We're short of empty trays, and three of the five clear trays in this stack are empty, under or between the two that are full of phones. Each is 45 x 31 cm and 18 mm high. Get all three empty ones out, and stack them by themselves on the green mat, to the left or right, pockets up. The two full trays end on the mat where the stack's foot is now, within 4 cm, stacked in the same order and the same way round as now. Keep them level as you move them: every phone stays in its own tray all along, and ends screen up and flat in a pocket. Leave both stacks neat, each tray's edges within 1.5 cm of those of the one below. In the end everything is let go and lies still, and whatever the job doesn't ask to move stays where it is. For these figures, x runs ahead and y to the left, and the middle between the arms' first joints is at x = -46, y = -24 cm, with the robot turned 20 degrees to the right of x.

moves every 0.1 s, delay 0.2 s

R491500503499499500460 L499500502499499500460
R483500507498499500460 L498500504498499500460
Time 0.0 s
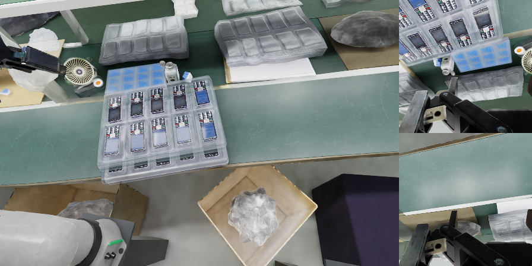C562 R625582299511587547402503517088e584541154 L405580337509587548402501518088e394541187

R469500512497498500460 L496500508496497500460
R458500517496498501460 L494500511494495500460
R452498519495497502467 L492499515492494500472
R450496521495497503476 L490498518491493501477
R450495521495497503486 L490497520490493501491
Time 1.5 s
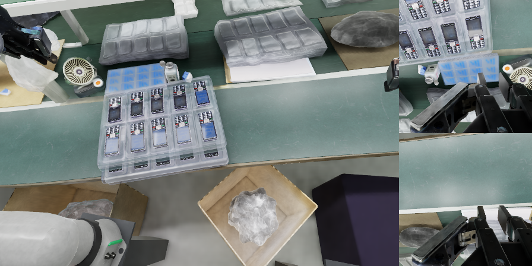C562 R584583315507593537400506505024e589526172 L399581348504595529400504502024e399523209

R448495520493498503500 L490496519490493503500
R448496520493498503500 L489498520490493503500
R448496520493498503500 L489499520490493503500
R448496520493498503500 L489505520491493503500
R448496519493498503500 L489509519491493503500
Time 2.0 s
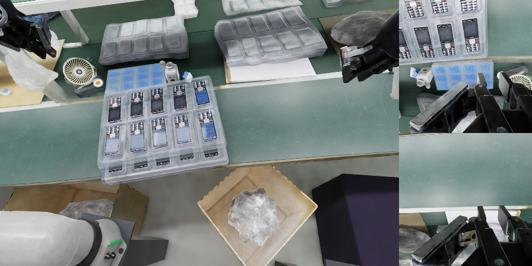C562 R567583322506595531400506501024e588520184 L396581353503598520400504495024e400518220

R448496519493498503500 L490516516492494503500
R449495519493498503500 L491519513493494503500
R449495520493498503500 L493522510494496503500
R450495520493498502500 L494523508496497503500
R450495520493498502500 L495523507498498503500
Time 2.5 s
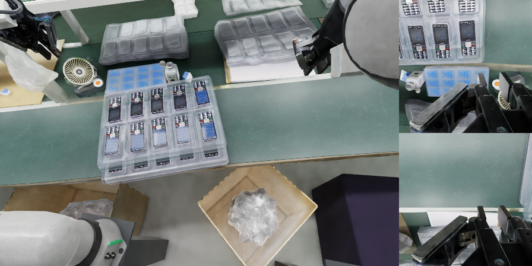C562 R547583329503597525400504496024e586516200 L394588358502599510401503487024e401515231

R451495521493498501500 L495525506500498503500
R452495522493498500500 L496527503500498503500
R453495523494498500500 L496528502501499503500
R453495523494498500500 L496529501501499503500
R453496523494498500500 L496529502501499503500
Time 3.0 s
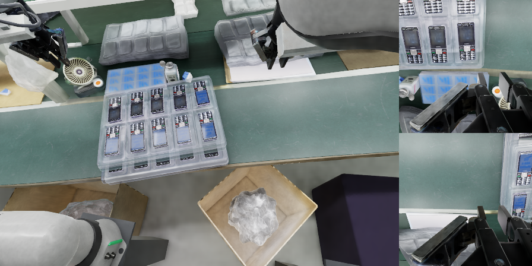C562 R529583335500598519400502491024e585515216 L393597359501600508401502487024e401515235

R453497523494498499500 L496529502500499503500
R453498524494498500500 L496529502500499503500
R456507522494498500500 L496529503500499503500
R459515521495498500500 L495529503500499503500
R471527517496499500500 L495529503500499503500
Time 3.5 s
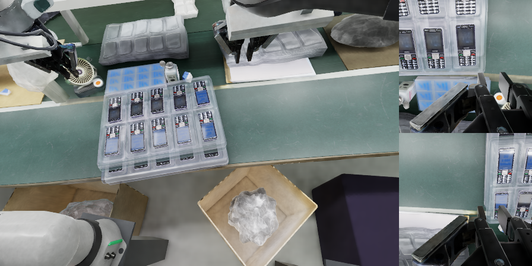C562 R514584341499599513401501487024e583517233 L393607359501600508401502487024e401514237

R480535512497500499500 L495529503
R489540508 L496529503
R494541506 L496529503
R497543503 L496529502
R500545501 L496529502
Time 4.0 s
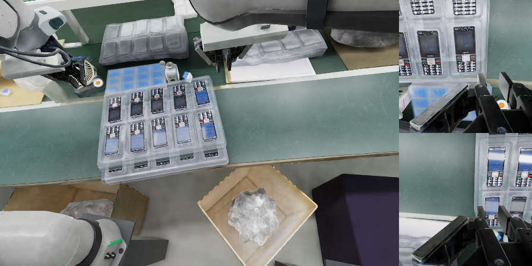C562 R505597345499600507401500485024e581522246 L393617359501600508401502487024e401514240

R501545500 L496529502
R502546500 L495529503
R502546501 L495529503
R501546501 L495530503
R501547501 L496530503
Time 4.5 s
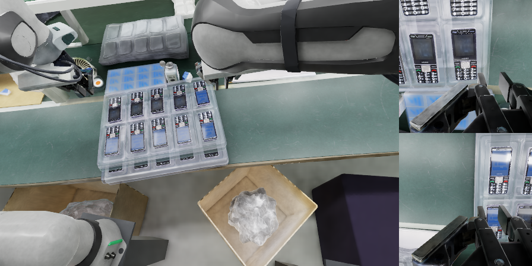C562 R505616346498600507401499485024e580524251 L393629359500600508401501486024e401514246

R500544502 L496529502
R500532502 L496521502
R500527502 L496518502
R500522502 L496515503
R500520502 L497514503
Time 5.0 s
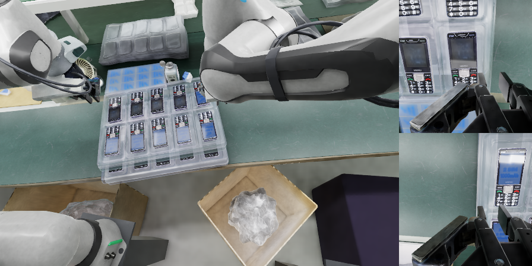C562 R505632345499600507401500485024e580527255 L393637359500600508401501486024e401514251

R500518501 L497513502
R500513501 L497510502
R500511502 L497508502
R500509502 L497507502
R500508502 L497506502
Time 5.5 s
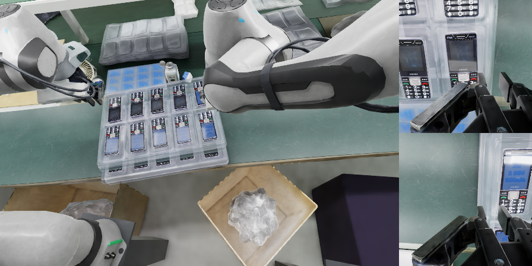C562 R505640345499600507401500485024e579529258 L393641359499600508401500486024e401514254

R500509502 L497507502
R500509501 L497507502
R500509501 L497507502
R500506501 L497506502
R500503502 L497504502
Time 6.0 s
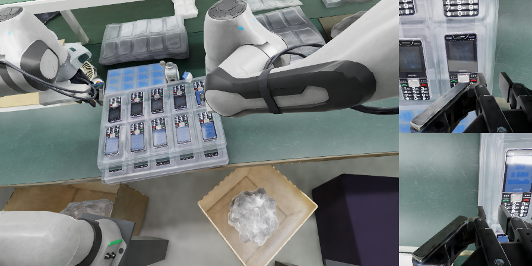C562 R505643345499600507401500485024e579529259 L393643359499600508401500486024e401514255

R501501502 L497503501
R501500502 L497503501
R500499502 L497503501
L498502501
L498501501
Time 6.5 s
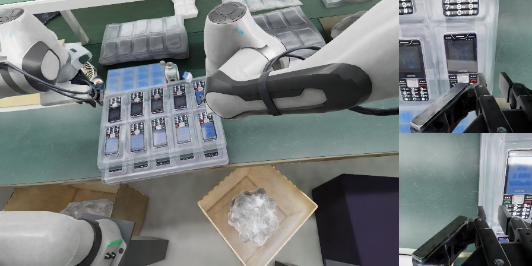C562 R505644346499600507401500485024e578530260 L393644360499600508401500486024e401514256

hold
hold
R502499500
R502499500
R502499499
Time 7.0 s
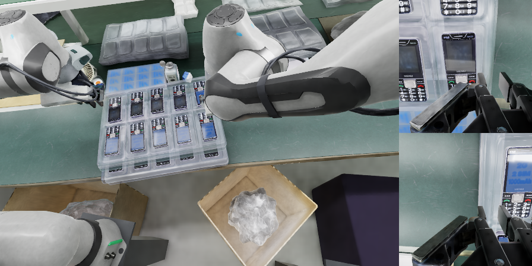C562 R504644346499600509401500486024e578530260 L392644360498600508401500486024e401514256

R501498499
R501498499
R501498499
R501498499
R501498499
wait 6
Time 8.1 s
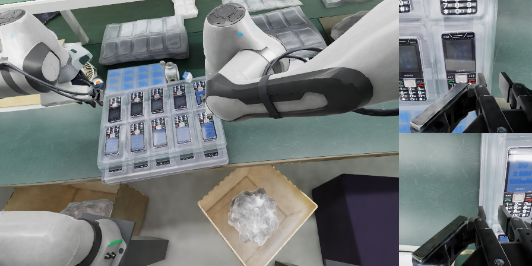C562 R505644346500600509401501486024e578529259 L392644360498600508401500486024e401514257

R498508499 L500507499
R497513498 L500512498
R496517498 L499516498
R495515500 L500515498
R494515501 L500515497
R493515502 L500513497
R493515503 L500512496
R492516503 L500512496
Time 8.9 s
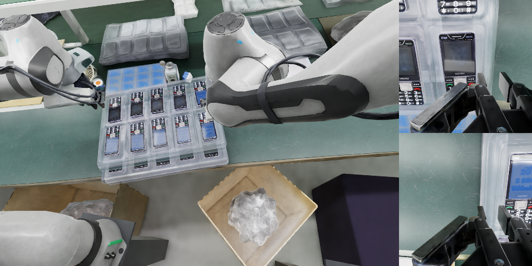C562 R505647344500600509401501486024e578530260 L392648360498600508401499486024e401515259

R492516503 L500512496
R492516503 L500512496
R493513503 L501509496
R494510504 L501507497
R495508504 L501505497
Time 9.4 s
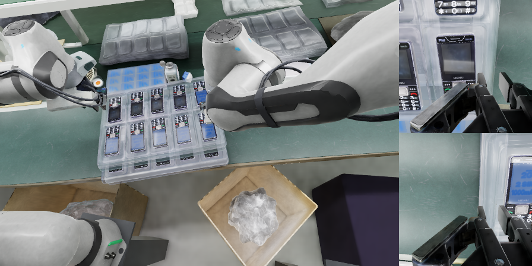C562 R504650344500600509401501486024e577531261 L392650360498600508401499485024e401515261

R495506504 L501504497
R495506504 L501503497
R495506504 L501503497
R495506504 L501503497
R496504504 L501502497
R497502504 L501501498
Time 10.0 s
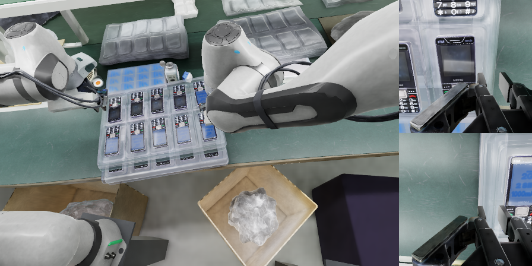C562 R504652344500600509401501486024e577532262 L392652359498600508401499485024e401515262

R497499504
R498498503
R499498501
hold
R502500498
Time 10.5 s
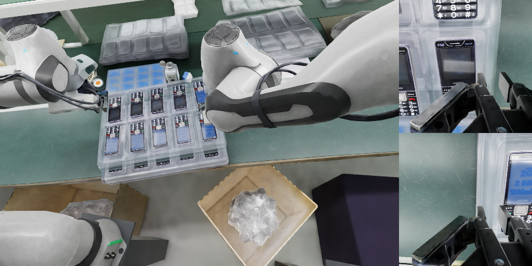C562 R502653345499600509401500486024e576533263 L392652359498600508401499486024e401515262

R502500498
R502500498
R502500498
R502500498
R502500498
R502500499
hold
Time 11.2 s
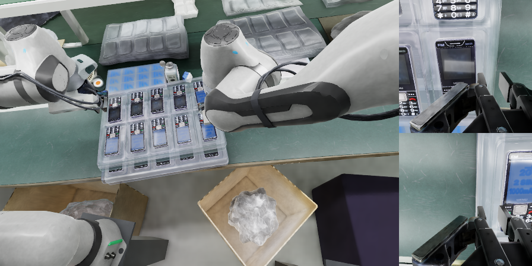C562 R502653345499600509401500486024e576533263 L392652359498600508401499486024e401515262

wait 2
R500503501 L500503502
R499506502 L500506504
R499506502 L500506504
R498508501 L500509503
R497510502 L500513503
R497509502 L500514502
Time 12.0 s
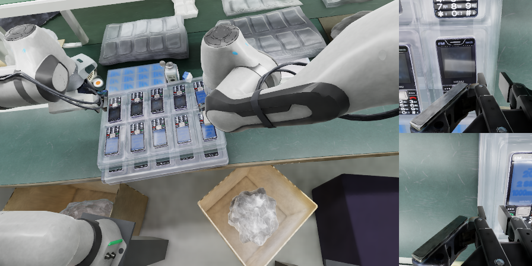C562 R503653345500600509401501486024e576533263 L392652359499600509401500486024e401515262

R497510502 L500516501
R496510502 L500516500
R496509503 L500515500
R495507503 L500512500
R495504503 L500509500
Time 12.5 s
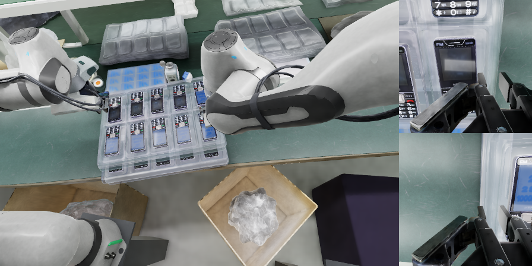C562 R504657344501600508401502485024e576534264 L392655360499600509401500486024e401515264

R495503503 L500507500
R495502503502501502500 L501507500
R496502503 L501506500
R497502501 L501505500
R499502500 L501503501
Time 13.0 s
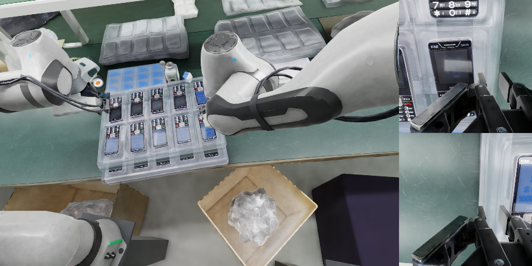C562 R503657345500600509401501486024e576534265 L392656360498600509401500486024e401516266

hold
hold
L501498501
L501498501
L501498501
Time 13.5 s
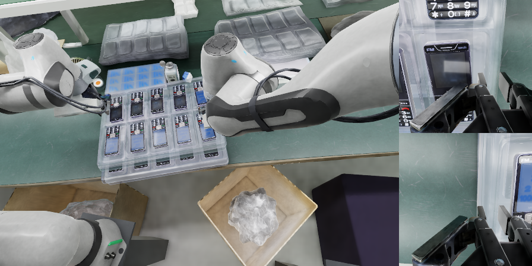C562 R502658345499600509401501486024e575535265 L392657360498600508401500486024e401516267

L501498501
L501498501
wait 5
R500499499500500500476 L500499499500500500476
R500499499500500500476 L500499499500500500476
R500499499500500500477 L500499499500500500477
R501499499499500500490 L500499499500500500491
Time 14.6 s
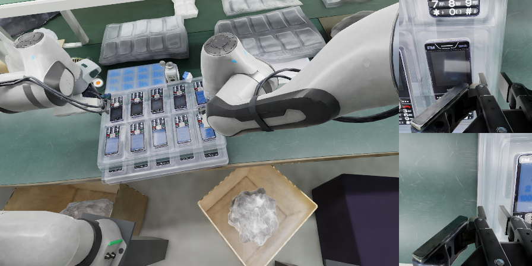C562 R502658345499600509401501486010e575535265 L392657360498600509401500486010e401516267

R501499499499500500490 L500500499500500500491
R501499499499500500490 L500500499500500500491
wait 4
R500494499 L500495499
R500489499 L500490499
R500480499 L500481499
R500472499 L501472499
R500468500 L501468500
R499468501 L500467501
R499475501 L500474500
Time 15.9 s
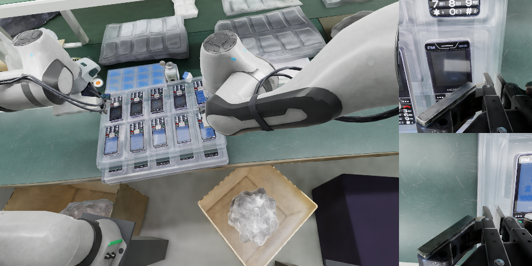C562 R503655344500600509401501487010e576534264 L392654360499600508401500486010e401516265

R498483501 L499481500
R498490501 L499487500
R498493501 L499491500
R498494501 L498492500
R498494501 L498492500
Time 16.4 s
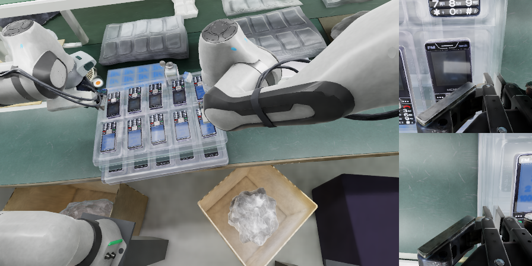C562 R503650345501600510401502487010e576531261 L392650360499600508401500486010e401515261

R498494502 L498492501
R497494502 L498492501
R497495502 L498495501
R497497501 L498498501
R498499500
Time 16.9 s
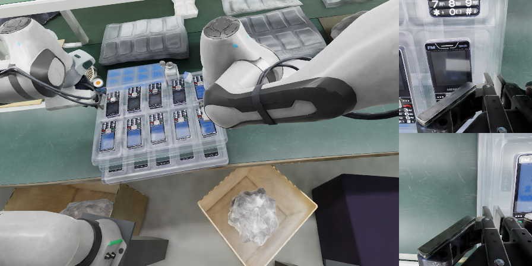C562 R503649345500600508401501486010e577531261 L392648360499600508401500486010e401515259

L499502500
L500502500
L500502500
L500502500
L500502500
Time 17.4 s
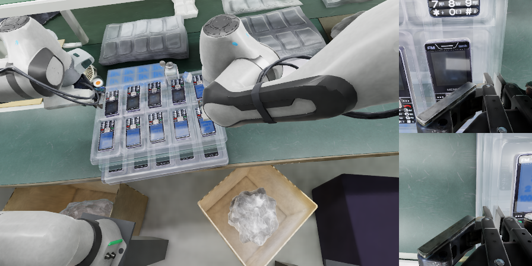C562 R503648345499600508401501486010e577531261 L392647360498600509401500486010e401514258

L500502500
L500502500
L500502500
L500502500
L500502500
L500502500
L500502500
L500502500
L500502500
R509500501 L509502501
R518500501 L519502501
R532500501 L533502502
R544500500 L544501502
R551499498 L552501503
